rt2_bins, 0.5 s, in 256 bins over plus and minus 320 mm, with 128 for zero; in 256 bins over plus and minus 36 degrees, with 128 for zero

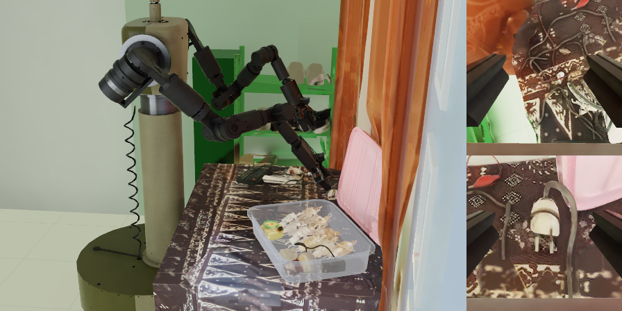R 676 -18 67, 61 12 -78, 0 -99 -15, 75. L 613 250 195, 48 -17 -86, -35 -94 0, 65. Base. Camera 493 -1930 864, -8 94 -34, 100 9 0

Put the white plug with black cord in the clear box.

0 132 129 113 128 128 126 0 128 128 128 128 128 128 38 128 128 128
